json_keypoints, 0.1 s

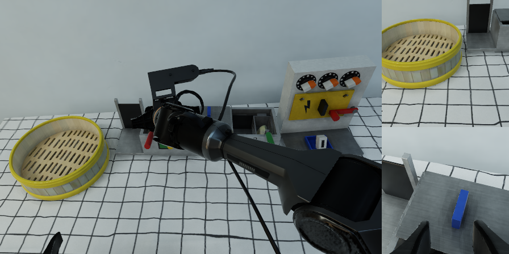R 494 102 128, 78 20 -59, 24 -97 -1, 32. L 177 292 164, 96 -2 -27, -3 -100 -2, 100. Camera 5 20 564, 71 3 -70, -1 -100 -5
{"right": {"points": [399.8, 78.2, 198.1, 487.7, 127.4, 127.9, 500.2, 77.5, 127.4]}, "left": {"points": [62.1, 294.3, 197.4, 175.8, 231.9, 163.1, 179.2, 351.6, 165.9]}}

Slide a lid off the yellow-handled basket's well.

{"right": {"points": [401.0, 83.9, 197.5, 491.3, 130.3, 128.4, 502.6, 79.1, 128.7]}, "left": {"points": [62.2, 294.2, 197.4, 175.8, 231.7, 163.2, 179.3, 351.5, 165.9]}}
